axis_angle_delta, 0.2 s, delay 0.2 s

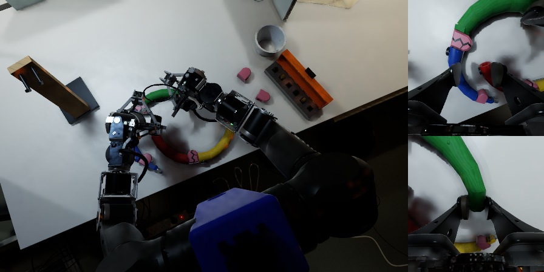R 364 -46 21, 14 9 -99, 55 -84 0, 30. L 337 104 58, 21 -18 -96, -57 -82 3, 60. Camera 93 12 919, 14 -6 -99, -41 -91 0

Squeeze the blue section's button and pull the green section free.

right position: 0.0 0.0 0.0; rotation: -0.38 -0.55 -0.74 0.1; gripper: 0.0
left position: 4.1 2.3 0.6; rotation: 0.07 -0.03 -1.00 20.8; gripper: 6.1
